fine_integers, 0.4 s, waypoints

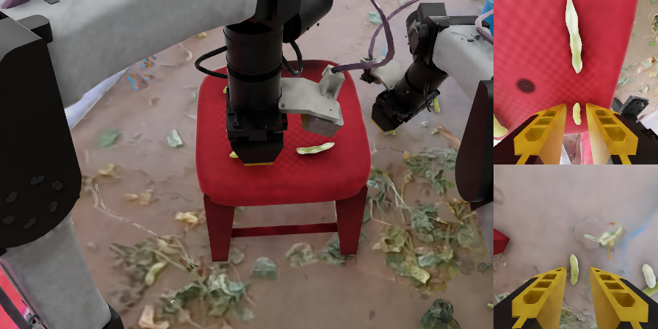R 547 -89 26, 13 20 -97, 80 -59 -1, 31. L 279 100 242, -9 -1 -100, -95 -28 9, 27. Camera -24 7 687, 51 19 -84, 25 -97 -6
54750,-8948,2570,-26826,-13491,-3210,3108,27937,10035,24150,24687,-18426,-991,2699

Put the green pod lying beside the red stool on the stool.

54119,-9149,795,-26872,-13320,-2716,2892,27932,10038,24145,24686,-18433,-971,2768
